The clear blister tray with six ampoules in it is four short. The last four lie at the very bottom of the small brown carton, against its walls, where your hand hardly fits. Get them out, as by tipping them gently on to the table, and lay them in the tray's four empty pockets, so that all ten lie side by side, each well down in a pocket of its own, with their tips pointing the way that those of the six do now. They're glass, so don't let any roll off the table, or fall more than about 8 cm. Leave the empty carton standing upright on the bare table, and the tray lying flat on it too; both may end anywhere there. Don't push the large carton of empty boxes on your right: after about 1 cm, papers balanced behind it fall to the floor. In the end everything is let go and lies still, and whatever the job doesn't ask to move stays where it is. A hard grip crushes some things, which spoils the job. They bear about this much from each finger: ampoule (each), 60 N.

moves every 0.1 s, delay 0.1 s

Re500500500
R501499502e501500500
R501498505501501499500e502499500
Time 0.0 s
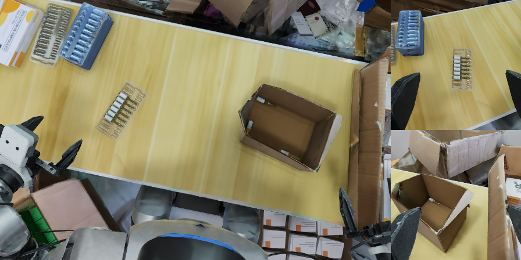C584 R575664240483527595598505516082e547671179 L437668266546557568585494447082e427665203

R502497508501502499500e503498499
R501495511502502499500e504498498
R501494513502502499500e505497498
R500493515503502499500e506496498
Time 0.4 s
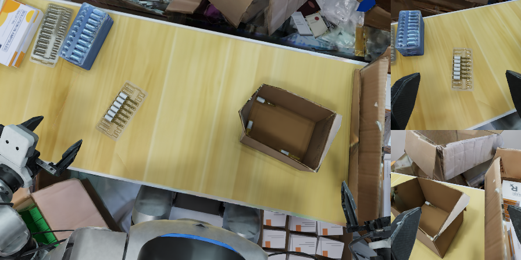C584 R576663243487526596599504513082e548670179 L437668266546557568585494447082e427665203

R500493516503503499500e506496498
R499493518503503499500e507495498
R498493519502504500500e508495498
R497495519502504501500e509494498
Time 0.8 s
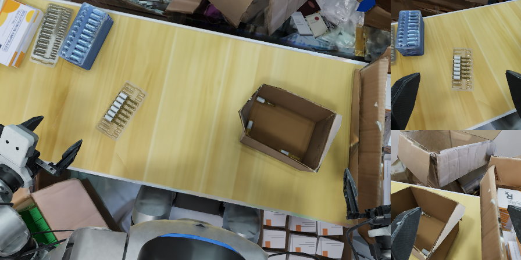C584 R577662249492523597600503508082e550669178 L437668266546557568585494447082e427665203

R496497519501505502500e508494498
R496499519500505503500e509494499
R494499518499505503500e510494499
R493503516498506504500e509493499
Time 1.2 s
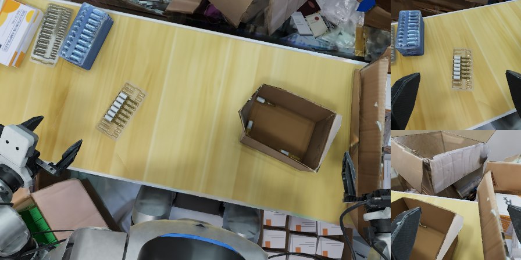C584 R577661255499523597600506500082e553667178 L437668266546557568585494447082e427665203

R492506514497506504500e508493498
R491508512495506504500e509493499
R491510510494506504500e509493499
R490513507492507504500e509493499
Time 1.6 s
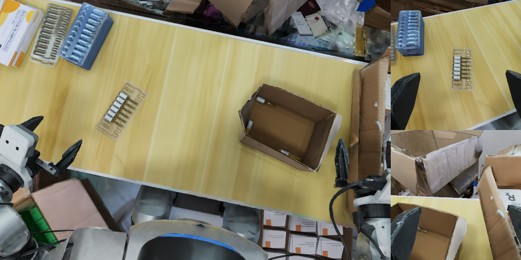C584 R575664260506529596599510491082e556665177 L437668266546557568585494447082e427665203

R490516504491507504500e508493499
R488518502490507503500e508493499
R489519499489506503500e507493499
R488520496488506502500e507493499
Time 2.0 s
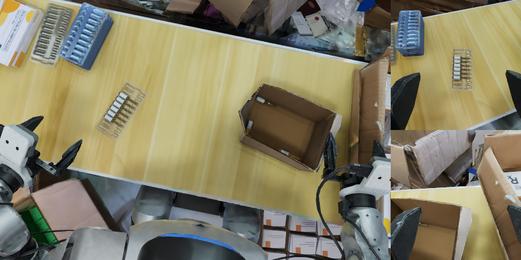C584 R572671260513540591597512480082e559662177 L437668266546557568585494447082e427665203

R489520492488506502500e506493499
R489520490487505501500e506493499
R490519489487505500500e506494500
R491517488488504499500e506494500
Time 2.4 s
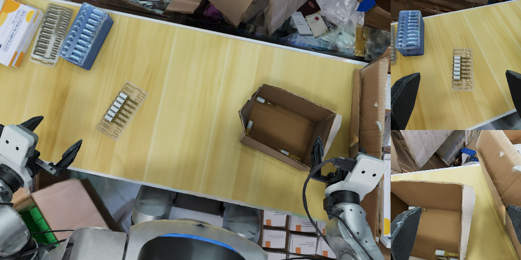C584 R569678257519554582595510471082e561660177 L437668266546557568585494447082e427665203

R492516487489503499500e504495500
R493514486489503499500e504495500
R494511487490502499500e504495501
R495509488491502498500e504496501
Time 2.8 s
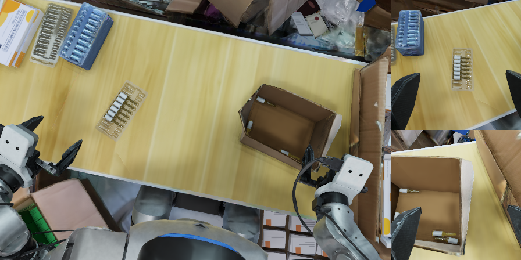C584 R566683253523565573594505466082e562658177 L437668266546557568585494447082e427665203

R496507490493501498500e503497500
R497505493495501499500e502497500
R498503495497500499500e502498500
R499501498e501499500
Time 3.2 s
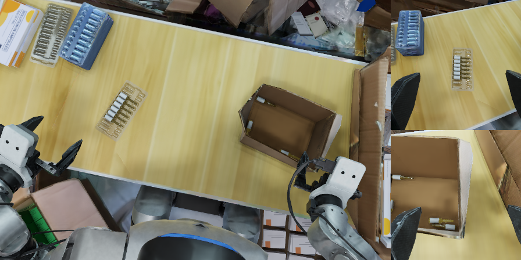C584 R565686250525570567593501464082e563657177 L437668266546557568585494447082e427665203

hold
R500498501
R501498501
R500498501
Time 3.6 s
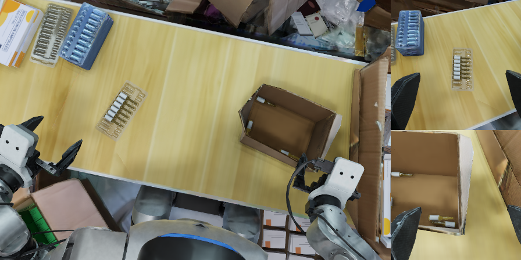C584 R565686249525570567593501464082e563657177 L437668266546557568585494447082e427665203

R500498501
R500498501
hold
hold
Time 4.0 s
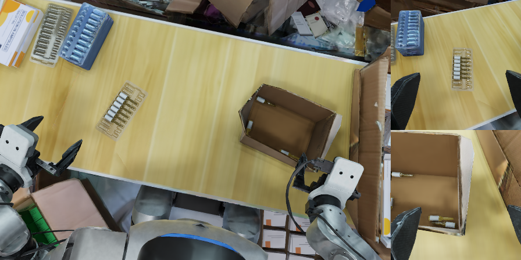C584 R565686250525570567594500465082e563657177 L437668266546557568585494447082e427665203

hold
hold
R503506504500500500474
R504512508500499500474
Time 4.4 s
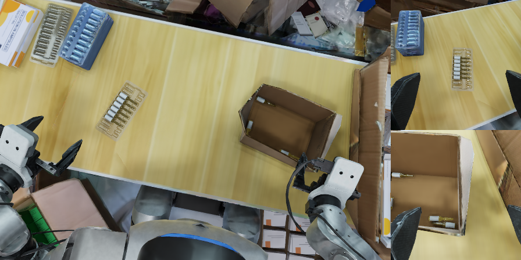C584 R565686250525569568594500465072e563658178 L437668266546557568585494447082e427665203

R506522512499500500469
R506527513498500500481
R505521508498500500490
R504516505498500500492
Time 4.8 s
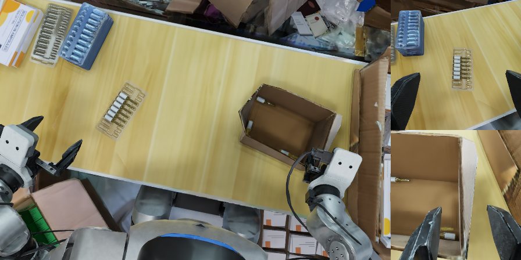C584 R567692255525569568594500466041e563661181 L437668266546557568585494447082e427665203

R503513506499501500494
R501509505500501500482
R500506502500500501485
R500503500500500501491
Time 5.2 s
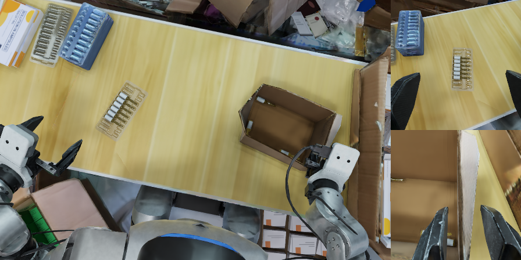C584 R568695256525570567594500465022e562663183 L437668266546557568585494447082e427665203

R500502500
hold
hold
hold
R499501500500500500480
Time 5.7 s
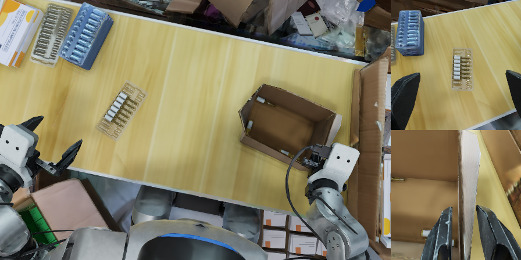C584 R568695256524570567594501465015e562663182 L437668266546557568585494447082e427665203

R500501500500500500480
R500500500500500500492
hold
hold
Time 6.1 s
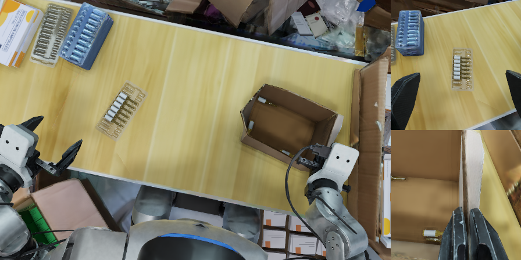C584 R567695256524570567594500465003e562663183 L437668266546557568585494447082e427665203

hold
R500497500
R500494500
R500483500
R500473501
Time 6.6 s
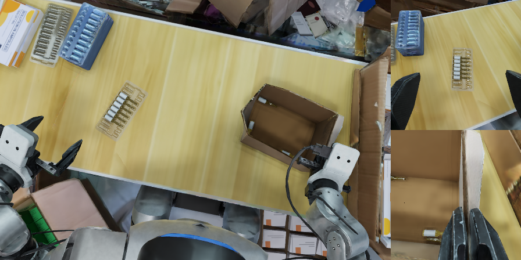C584 R568694256525571566594500465003e563662183 L437668266546557568585494447082e427665203

R499477502
R498488501
R499496500
R500497501
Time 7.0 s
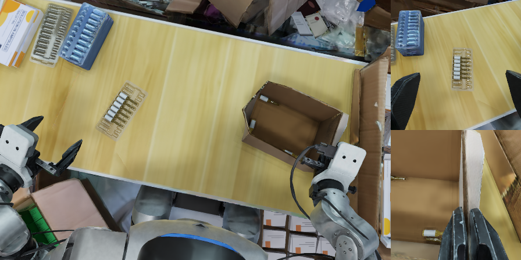C584 R568689256524570567594501465003e565661184 L437668266546557568585494447082e427665203

R500497501
R500497501
R500498501
hold
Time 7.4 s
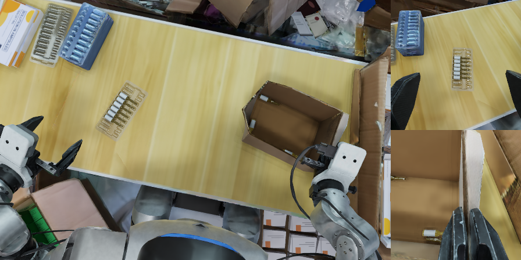C584 R567689256524570567594501465003e565660184 L437668266546557568585494447082e427665203

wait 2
R499499501e500500501
R494499505501497501498e501501504
R486499511502493503498e503502508
R477500517502489505498e504502513
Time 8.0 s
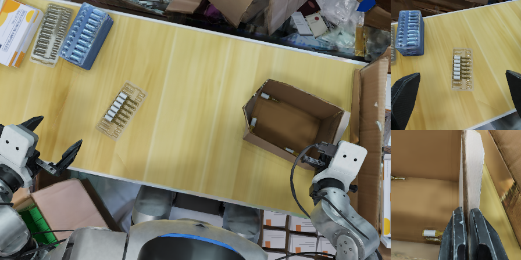C584 R566687258522569569595502468003e566661186 L437668266546557568585494447082e427665203

R471500521503486505498e506502518
R464500523503484506498e506502522
R458499525503481507498e506502526
R454497526503478507498e507500530
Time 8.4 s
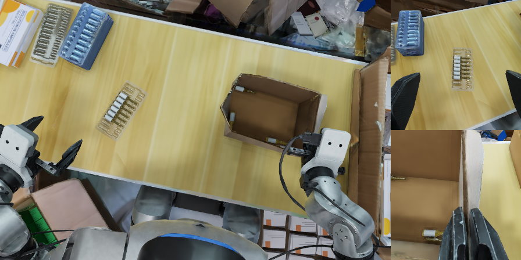C584 R554685267504565576599509487003e568661193 L437668266546557568585494447082e427665203

R450496523502476506498e507498533
R448495520502475504498e506495535
R446495516501473503498e505492536
R448496512500472501498e505488537
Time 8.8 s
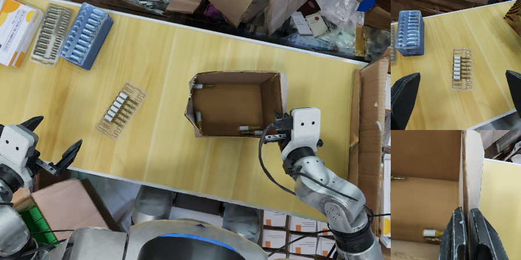C584 R537681276477561576597513519003e570659206 L437668266546557568585494447082e427665203

R451497508499473499498e504484537
R456498505499474497498e502481536
R461500502499475495498e501478534
R468502500498476493498e500475532
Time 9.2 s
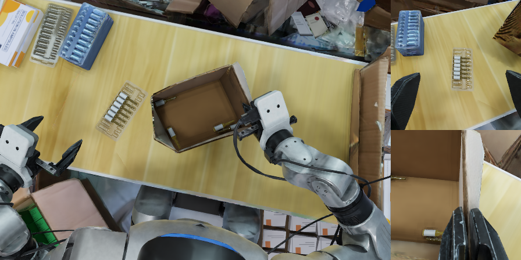C584 R520679279455561565586509551003e572653219 L437668266546557568585494447082e427665203

R476503500498478491498e499472530
R484504499497480490498e497471527
R492504501497483488498e497469523
R499503502497485487498e496468520
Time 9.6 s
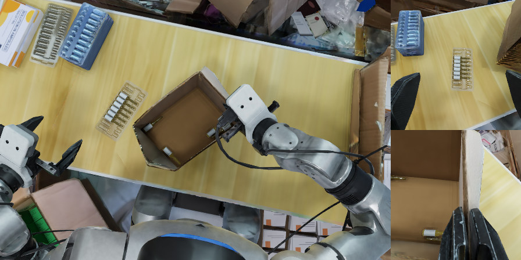C584 R513678278448569551570500572003e571642229 L437668266546557568585494447082e427665203

R505502504497488487498e495468516
R511501505498491487498e495469512
R514499507499493487498e495470509
R517497509499495488498e495471506
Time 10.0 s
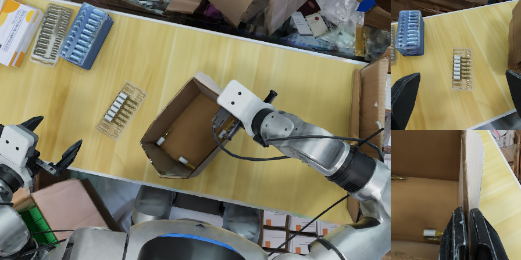C584 R515678279453578542557491582003e570631234 L437668266546557568585494447082e427665203

R519495510499497489498e495473504
R521493511500499490498e496476501
R520492510500500491498e496479500
R518491510501501493498e496482499
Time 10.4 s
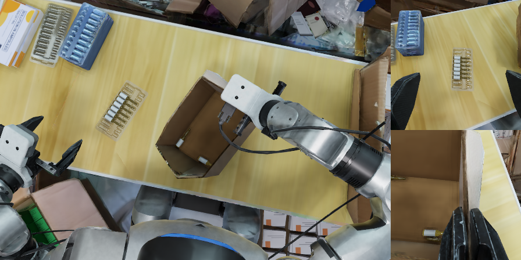C584 R521676281462584538552485584003e568622235 L437668266546557568585494447082e427665203

R514491510501501495498e497485499
R512492509502502496498e498489499
R508493509502502497498e498493500
R505494508e499496500
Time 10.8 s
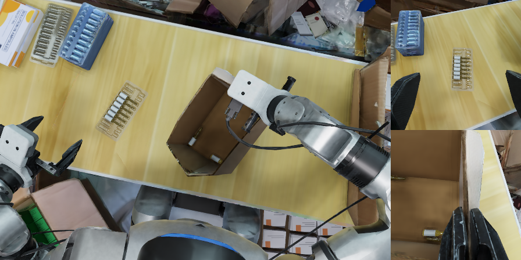C584 R525674282467586538551482584003e568618235 L437668266546557568585494447082e427665203

R503495507
R502495506
R502495507
R501495507
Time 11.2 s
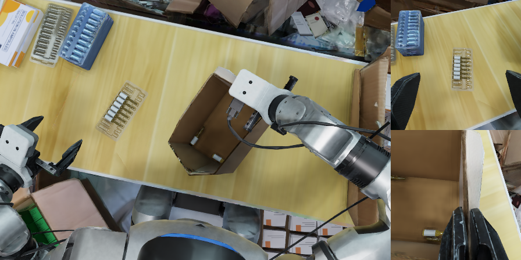C584 R525674282467586538551482584003e567618235 L437668266546557568585494447082e427665203

R501496506
R500497504
R500499502
hold
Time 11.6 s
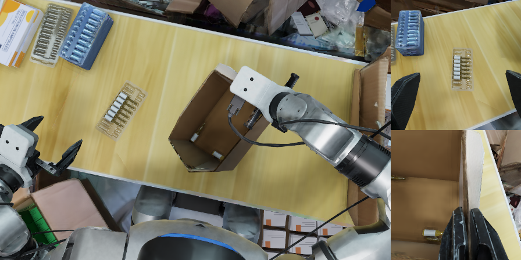C584 R526673283467586539552481583003e567617235 L437668266546557568585494447082e427665203

hold
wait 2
R489497499500492498498
R479495498500485495498
R475494496501481493498
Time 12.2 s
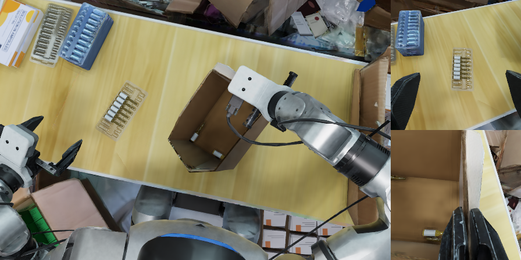C584 R521672283465586537544480588003e566617236 L437668266546557568585494447082e427665203

R480496496501482492498
R483497495502482492498
R483497494502482491498
R484497493503483492498
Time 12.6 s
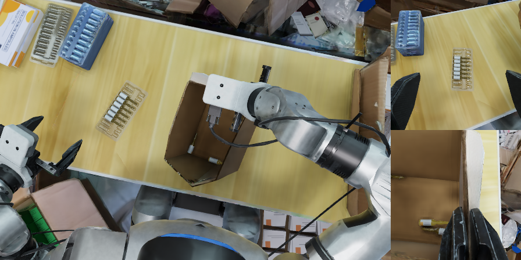C584 R514670282466589532521475594003e561614240 L437668266546557568585494447082e427665203

R484497492503482492498
R486498492503482492498
R487498492504482492498
R488498492504482492498
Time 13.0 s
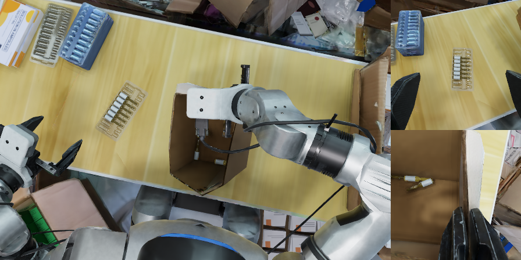C584 R508669279467590528498470595003e557612242 L437668266546557568585494447082e427665203

R489498492505482493498
R489498492505482493498
R490499492506482493498
R490499491506482493498
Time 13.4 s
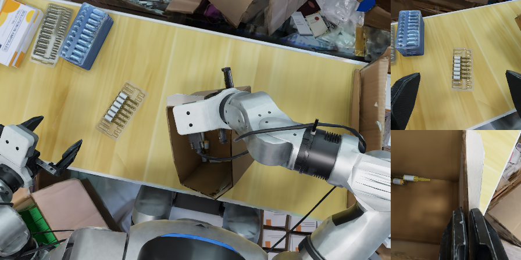C584 R504667277469591527475465590003e554609243 L437668266546557568585494447082e427665203

R491499492506482494498
R492499491506482494498
R492499491507481494498
R492499490507481495498
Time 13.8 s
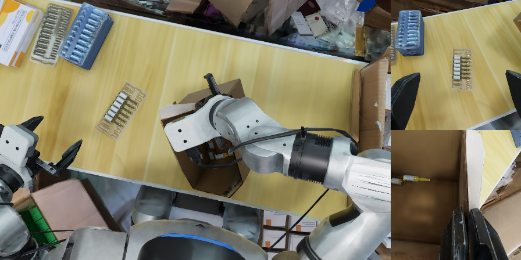C584 R500666274469591528454460579003e552607243 L437668266546557568585494447082e427665203

R492499490507480495498
R493499491508480496498
R493500491509480496498
R494500491509480496498
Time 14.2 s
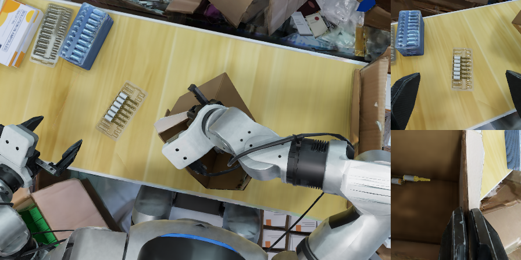C584 R497665271466590528435456561003e552606243 L437668266546557568585494447082e427665203

R494500491509479497498
R494501491509479498498
R495501490509479498498
R495502490509479498498
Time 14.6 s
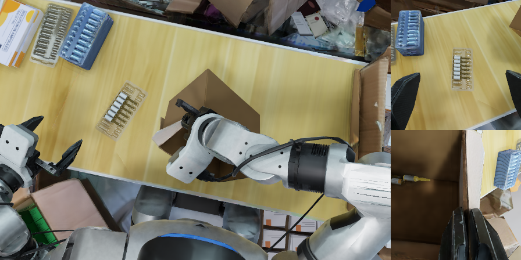C584 R494665268461587529421452538003e552605242 L437668266546557568585494447082e427665203

R495502490510479498498
R495504490510479498498
R495504490510479499498
R496505490509479499498
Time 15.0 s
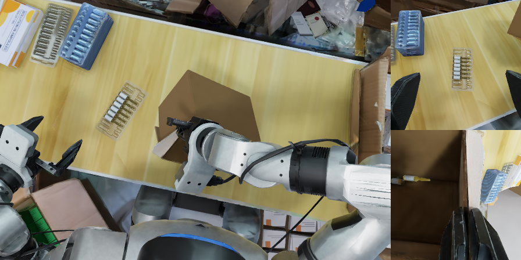C584 R491665265455585528414450509003e553605242 L437668266546557568585494447082e427665203

R496506490509479500498
R497507489509479500498
R497508489509479501498
R497508489509479502498
